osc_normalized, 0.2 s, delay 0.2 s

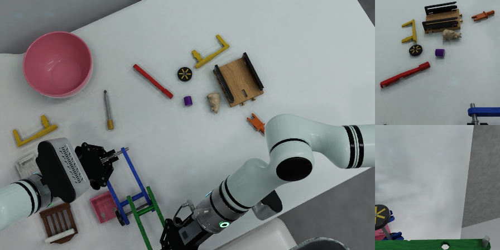R 154 91 123, -15 71 -69, -97 4 25, 6. L 369 101 82, 15 -64 -75, -98 1 -21, 8. Camera 171 35 949, 21 -11 -97, -47 -88 0

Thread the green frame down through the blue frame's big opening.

[0.017, 0.015, -0.003, 0.000, 0.003, 0.002, 1.00, 0.000, 0.000, 0.000, 0.000, 0.000, 0.000, 1.00]
